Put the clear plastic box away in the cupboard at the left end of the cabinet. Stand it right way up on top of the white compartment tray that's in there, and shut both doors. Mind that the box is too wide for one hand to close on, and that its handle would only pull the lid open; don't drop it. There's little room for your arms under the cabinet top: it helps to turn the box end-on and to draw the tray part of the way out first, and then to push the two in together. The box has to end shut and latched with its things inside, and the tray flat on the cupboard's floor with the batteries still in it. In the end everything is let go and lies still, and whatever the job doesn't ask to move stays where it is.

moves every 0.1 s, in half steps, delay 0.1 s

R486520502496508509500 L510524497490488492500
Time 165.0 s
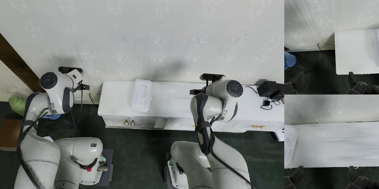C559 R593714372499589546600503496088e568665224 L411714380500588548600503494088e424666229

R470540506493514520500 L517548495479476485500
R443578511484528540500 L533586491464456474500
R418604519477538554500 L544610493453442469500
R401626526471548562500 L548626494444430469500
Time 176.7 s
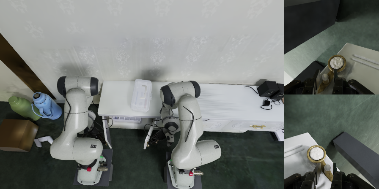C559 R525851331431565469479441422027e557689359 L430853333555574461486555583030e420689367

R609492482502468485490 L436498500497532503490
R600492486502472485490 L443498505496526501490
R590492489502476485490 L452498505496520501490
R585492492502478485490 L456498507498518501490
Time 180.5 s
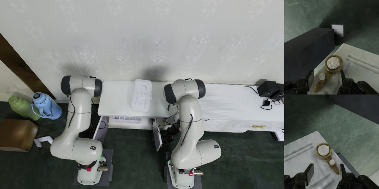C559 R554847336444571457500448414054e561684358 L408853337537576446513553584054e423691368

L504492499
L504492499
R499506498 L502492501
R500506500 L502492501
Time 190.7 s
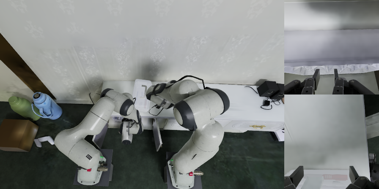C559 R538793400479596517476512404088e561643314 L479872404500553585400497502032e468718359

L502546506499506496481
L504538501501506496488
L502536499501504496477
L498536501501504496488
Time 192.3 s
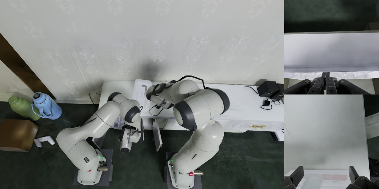C559 R538793399479596517476512404088e561643314 L481875383503557582400499505002e479718350

L490510445510498497498
L487520468514498496498
L488520485512498497498
L489520490508498498498
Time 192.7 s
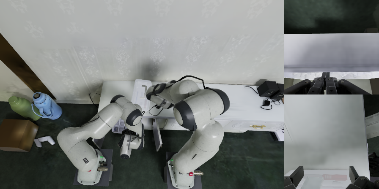C559 R538793399479596517476512404088e561643314 L481875375504555584400500505002e482721347

L490522492504496499514
L490522492502496499514
L490498486499492490530
L491472482497488480517
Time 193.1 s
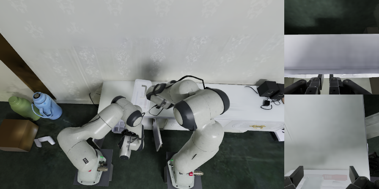C559 R538793399479596517476512404088e561643314 L480875375504553584400500505016e482722347

L492440477498480468515e492448508
L491410473499476457500e487424512
L488406472511470441540
L485412473523466430540
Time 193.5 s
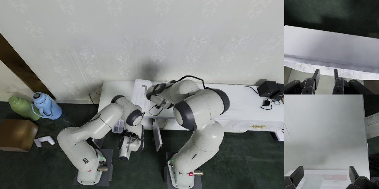C559 R538793399479596517476512404088e561643314 L480870372505553585401517496033e482720347

L482430472532464419540
L479452468536466416540
L477452459533464413529
L472446449527460412516
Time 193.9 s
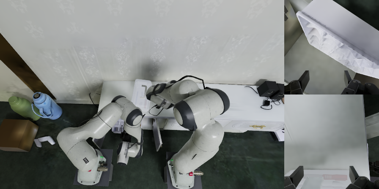C559 R538793399479596517476512404088e561643314 L480857370509536593418556486078e482720347

L475412438512450418500e477502523
L478378431498440422500e459436542
L485344427482436439500
L490314430473436451500
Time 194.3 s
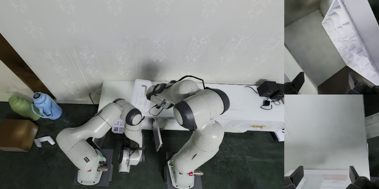C559 R538793399479596517476512404088e561643314 L476846359496527596452584474088e480722348

L488296439464438466500
L482290447462440475500
L476294455460446484500e340258513
L475298461463452491500e333268480
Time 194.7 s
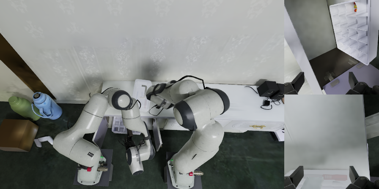C559 R538793399479596517476512404088e561643314 L476819347469545584481583448088e465698356

L477300477465466499500
L481300491470476504500
L476308519470492506500e282352433
L471318541472502505500e264408444
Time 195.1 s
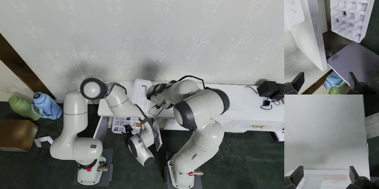C559 R538793399479596517476512404088e561643314 L473788340453560565493571430088e439671354

L472356567469512500500
L473388588470518496500
L482438604465520484500
L497476613460522473500
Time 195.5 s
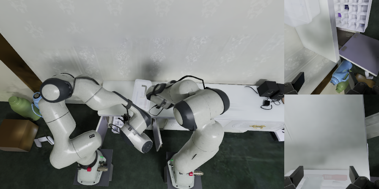C559 R538793399479596517476512404088e561643314 L469767350454566560484560421088e407662347

L512516625456522460500
L524542630452520451500e278676476
L529566635452516444500e315672464
L531576641454512444500
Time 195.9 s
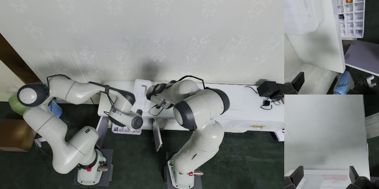C559 R538793399479596517476512404088e561643314 L469770367470583547480543412088e378676344

L533580648459508445500
L537578656461504448500
L540578659464502450500e466626513
L540578659466500451500e489612528
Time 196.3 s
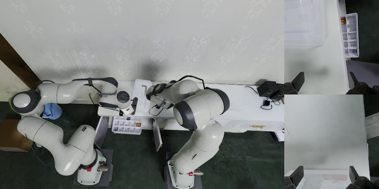C559 R538793399479596517476512404088e561643314 L472785384494597525483524404088e361695339

L531564643473498460500
L526552621477498469500
L523526581484498479500e513546527
L522508550492498486500e511526518
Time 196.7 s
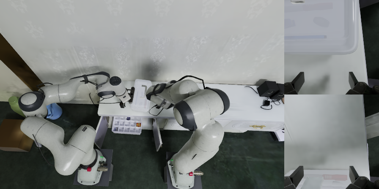C559 R538793399479596517476512404088e561643314 L475796402512599510486512402088e360706342

L513496532498496492500
L502490524
L496488524
L492488525501496496500
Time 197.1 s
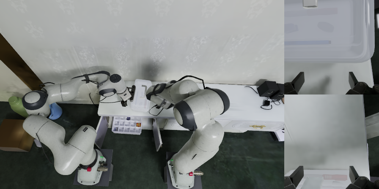C559 R538793399479596517476512404088e561643314 L478797404516598508485510402088e361709344

L492490523
L494490516
L496492507
L498494501
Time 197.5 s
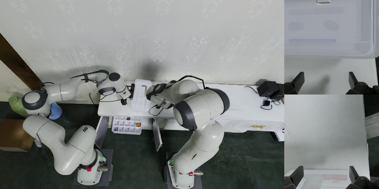C559 R538793399479596517476512404088e561643314 L477797407517598509488511401088e361709344

hold
L501500496
L502502493
L502502493
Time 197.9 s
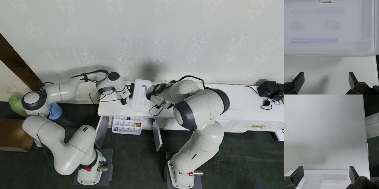C559 R538793399479596517476512404088e561643314 L476796408517598509487511401088e361709344

L502502493
L502502493
L501502496
L499502496
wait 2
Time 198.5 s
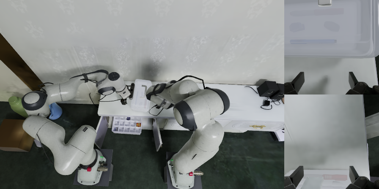C559 R538793399479596517476512404088e561643314 L477796407518598508487511401088e361709344

hold
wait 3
R484508500 L512512499
R469518502 L524520498
R455526503 L536530497e531490533
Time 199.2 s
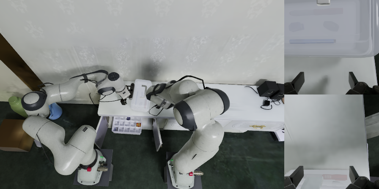C559 R537793399479596517476512404088e561643314 L477796406518598508487510401088e361709344

R446536506 L548534500e540488541
R452536513 L547528506
R459536519 L540520516505496503500
R467532523 L532510527507494504500
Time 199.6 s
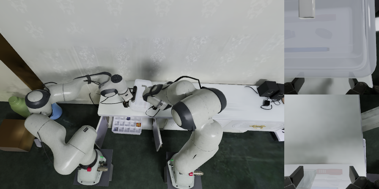C559 R530794397478596516477511403088e559644315 L482800402519598505485508401088e363710347

R469526525 L527506530507494504500
R463518524502504499500 L535502524508496500500
R454512522 L544500517507498494500e532474527
R441506520501500504500 L558496509506498490500e534476526
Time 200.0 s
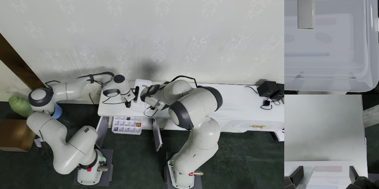C559 R528796398478596516476511403088e557645317 L486801402519598504486507401088e366710349

R427502519 L573494503505500486500
R412498521502494508500 L586488498504502484500
R398494521500492508500 L604484493503504481500
R398486521503490510500 L604476493506504482500e547474537
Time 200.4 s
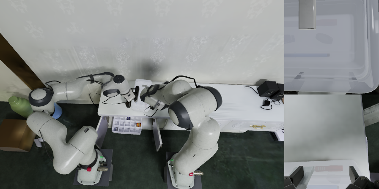C559 R528796399479596517474511404088e557645317 L486801403520598505487507401088e366710349

R397478519503490510500 L604466495506506482500e547468535
R397466517504490507500 L604454493508506481500
R399454516504490507500 L603440491508506481500
R400442514506490507500 L605426489507506480500
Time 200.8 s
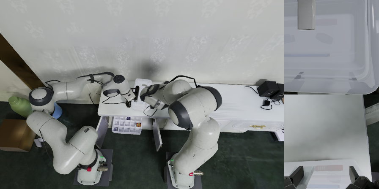C559 R527795400479596518473512404088e557645317 L486801404520598506488508401088e367708350

R401432510506488507500 L604414485507506480500
R402438505504488509500 L605420481505508480500
R402448499503488510500 L605432474503508479500
R401462495501488510500 L604444471501508479500
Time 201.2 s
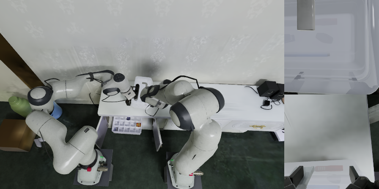C559 R527791402480596520473514405088e558644315 L486796406519598509488511401088e367705349

R401470493500488508500 L603452467501508479500e531480523
R401472493500488508500 L603454469501508479500
R401472493500488508500 L603454469501508479500
R401472493500488508500 L603454469501508479500
R401472495500488508500 L603454469501508479500
R401468477498488509500 L601450451498506478500
R401464460498486507500 L600446432498504478500
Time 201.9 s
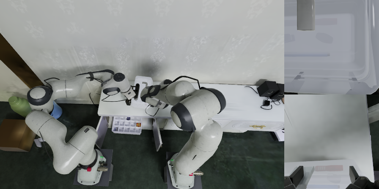C559 R527790402479596520473514405088e559643313 L486796406519598509488511401088e367704349

R399454431496484507500 L594438401496502478500
R398446411496484507500 L590430379496500478500
R400440394496482507500 L585424360494500477500
R399434384496482507500 L583420352494500477500e497434472
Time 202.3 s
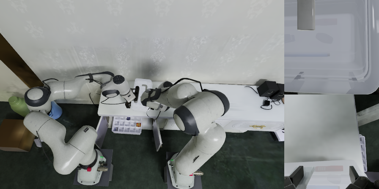C559 R527789394480596518475513404088e561642309 L486794397519598507489509401088e365702346

R402432381496482507500 L582420348494498477500e498432469
R405430382496484509500 L581420351494498477500
R406430386496484507500 L578422355494498477500
R409430390494484508500 L576422358493498475500
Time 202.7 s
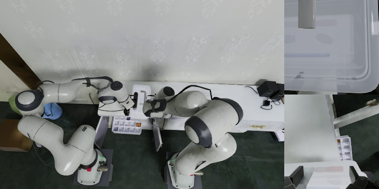C559 R525785377479597513478508403088e569638297 L483790379518598503493504400088e360696339

R409428392492486508500 L573422363489498476500e493456465
R412424395489486507500 L572420365487498474500e491466465
R411422399487488507500 L569418370483498475500
R412420401483490507500 L566418373479498475500
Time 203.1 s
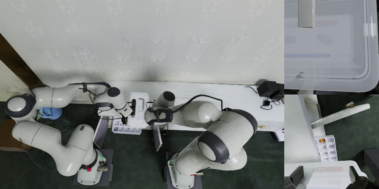C559 R522782360477597503481499402088e578637285 L480785360517598496496496400088e356691330

R409422406477492508500 L562422380473498476500
R408426410473492509500 L559426385467498476500
R409448423473494509500 L560444397468498473500
R409468431475496509500 L560464408468498473500
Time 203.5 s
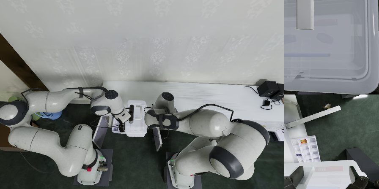C559 R518777343476596487484483403088e584638275 L476781341515597482499482402088e353690322

R412504441480498509500 L565496419474498472500
R416532448484498508500 L571524425476498471500
R419562459488498509500 L581550437482498472500
R421580475494496510500 L589568452490496472500
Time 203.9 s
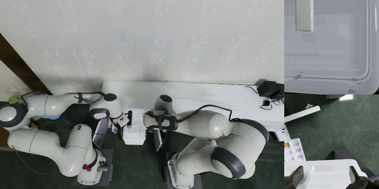C559 R516781331475594475483470406088e583638277 L474786328516594468499468405088e351693320

R420592486498494509500 L594578465495494472500
R415596491500492508500 L600582470499494473500
R410596497503492510500 L601580473502492475500e576504631
R403596503504490509500 L600578480504492476500e583514633
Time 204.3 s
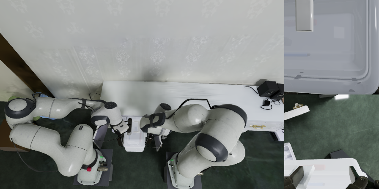C559 R516797324474592472483467407088e570638291 L475802320518591464498464407088e353696327

R392596514507490511500 L594576490506492476500
R381596519509490512500 L588576497508492475500
R362594532514492515500 L571572512512494476500
R344592543517494516500 L558570524514494476500e542550563
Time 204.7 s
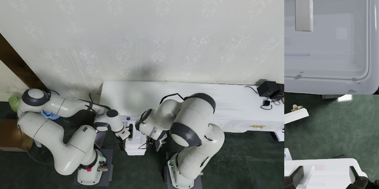C559 R518813322476594474485470406088e549643304 L477818318519593467499467406088e360698340

R327584558521496517500 L546560542518496475500e526544543
R315578567524498521500e387592557 L539554552521498476500
R306568574526500522500e399588541 L533544562522502475500
R304560579526500522500 L531536564524504475500
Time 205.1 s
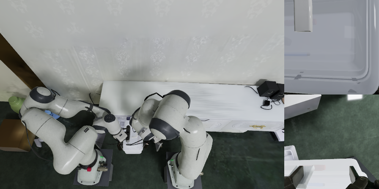C559 R511826328477596484485480403088e532655313 L470833324519596477500477403088e362701344

R309554584526500522500 L539532570524504475500
R313550591529498523500 L547528575524504475500e507540517
R327548595529498523500 L562528579526504472500e508552523
R338548599529496523500 L575530581526504472500
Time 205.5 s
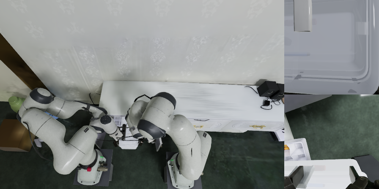C559 R502836338477597497483493402088e520666315 L461842337517598490498490401088e361703342

R348550598529494523500 L589532580523504471500
R358554595527494524500 L599536577521506472500
R362550582523492523500 L605532561517506471500
R367546568521492524500 L611528545515506471500
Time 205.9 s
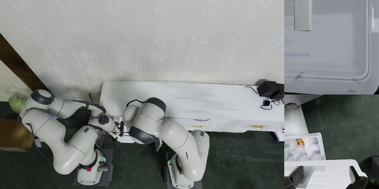C559 R498844352478597510482506402088e511676313 L457850351517599503497503400088e360708342

R372538546514490523500 L614520524509506473500
R372532532511490524500 L616512509505506472500
R375528521507490525500 L619508496503506472500
R374526515505490526500 L618504492502506475500
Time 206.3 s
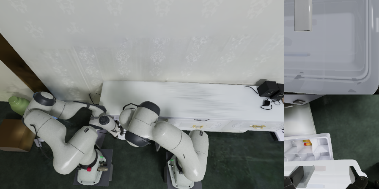C559 R499851358479597516482512402088e506684313 L457857358518598508497508400088e360715343

R373516511505490526500e481528484 L617494488502506475500e535544538
R370508509505490526500e485520483 L614484486502508475500e534534536
R370500508505490528500 L612476485502508475500
R367496504503492528500 L611472483502508475500
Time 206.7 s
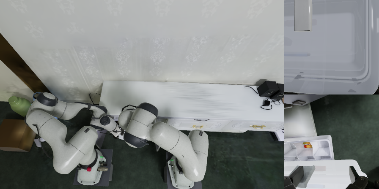C559 R500854359480597516483513402088e505687313 L458861359518598508498509400088e361719344

R366492502503492528500 L609470482502508475500
R366492502503492528500 L609468482502508475500
R364492503503492528500 L609468482502508475500
R364492503503492528500 L609468482502508475500
R364492503503492528500 L609468482501508473500
R364492503503492528500 L609468482501508473500
R364500503503492528500 L609476482502508475500
R364506503501492529500 L609484482502508475500
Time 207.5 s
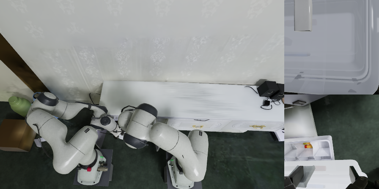C559 R500854359480597517483513402088e504688312 L458861359518598508498509400088e361719345

R364514503501492529500 L609490482501508473500
R366518502501492529500 L609496482501508473500
R366522502501492527500 L609498484502508477500e539540539
R368522502503492526500e480534480 L611500483503506481500e547538545
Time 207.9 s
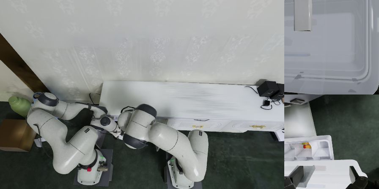C559 R499857359479596517483513402088e503690312 L458863359518598508498509400088e361720345

R388518500502494522500e485526481 L595498485504506484500
R409512499501496518500 L580496489506504490500
R427506499498498517500 L560498492506502492500
R448504499497500513500 L541500498507502496500
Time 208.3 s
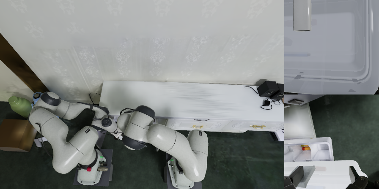C559 R500859359480597517484514402088e502693311 L458865359516598510499510401088e363721347

R470502497498500509500 L523502500508500498500e525498524
R493502498497502503500e499502496 L505506503508498500500e523492523
R506504484491498496500 L489506497507498502500
R518506473487494489500 L472506489507496502500
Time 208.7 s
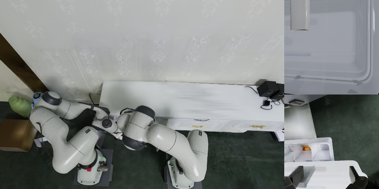C559 R500859360480597517484514402088e502693311 L458866359515598512500512401088e364721348

R521508453482494488500 L460484488507496504500
R522512434480494489500 L449460487506494507500
R523518413479494491500 L440408491507492511500
R525522398477494492500 L427362497508492516500
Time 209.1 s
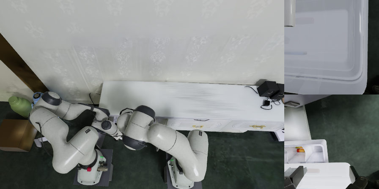C559 R500860355484598511487509401088e502692311 L458865356516598512502512401088e363719347

R523528366474492495500 L418322501509490520500
R517532338470490496500 L410298497507490525500
R499536324469488500500 L394294491508492529500
R482542321469488502500 L380300486506494531500
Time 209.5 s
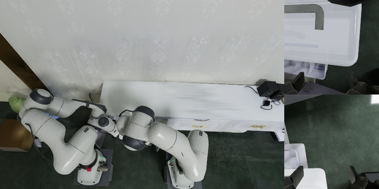C559 R500864337485599500492499400088e502693311 L454844358512598515507514401088e361700340

R453546355475488507500 L357324482506498531500e660184377
R428552383482486509500 L350338480505504528500e710204362
R407554429489486511500 L313388483504510532500
R395560464493488514500 L286426488503514534500
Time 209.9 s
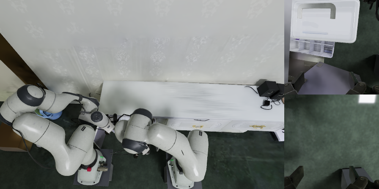C559 R491866317480597489499488401088e500694307 L440820358505598518507517402088e372665325

R402560489497490511500 L291470491499514529500
R413560500499492511500 L313500496499516519500
R448558524505494503500 L364536494495512505500
R479556545511494495500 L407560500495510495500e409558507
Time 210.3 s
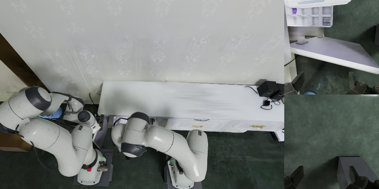C559 R474870316472595488505489401088e498699305 L411815355492598517497517401088e386649313

R508554570518494489500 L452580505494506487500e389584527
R523554589523492484500 L483596507493504483500
R528552598526492483500 L499594511494502485500
R529552604528492480500 L499588513494502487500
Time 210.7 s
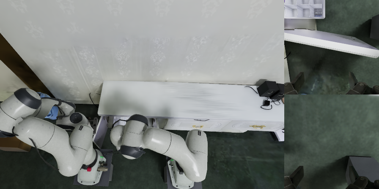C559 R471873326473596496506497400088e497704304 L403824352496599512497512401088e374657313

R531550608528492480500e490576494 L494560516498502492500
R531550608528494480500 L486536518
R532548607528494480500 L480516520
R534548607528494480500 L474504519503504505500
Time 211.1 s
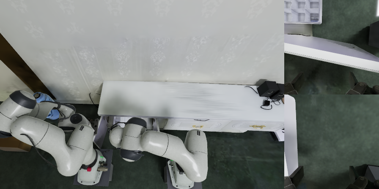C559 R473876341480598508507510401088e495710302 L406833351503600509499509400088e363668317

R536546606527494478500 L473500515504506507500
R537544610527494478500 L473498515504506507500
R538544612527496476500 L476498512503504505500
R539544616527496476500 L482496509
